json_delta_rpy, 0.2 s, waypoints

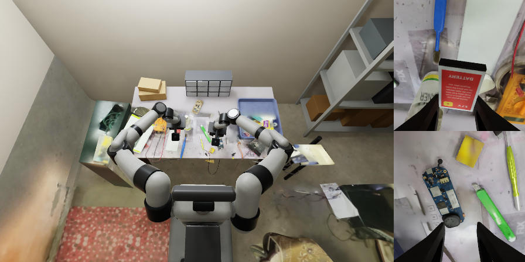R 438 -87 83, 0 0 -100, 16 99 0, 33. L 473 137 109, 11 -4 -99, 0 100 -4, 36. Camera -122 11 1205, 46 1 -89, 1 -100 -1

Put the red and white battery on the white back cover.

{"right": {"position": {"x": 4.8, "y": 7.2, "z": -4.8}, "rotation": {"roll": 0.0, "pitch": 0.0, "yaw": 3.9}, "grip": 0.38}, "left": {"position": {"x": 8.3, "y": 18.0, "z": -5.9}, "rotation": {"roll": 0.2, "pitch": 0.7, "yaw": 2.7}, "grip": 0.26}}
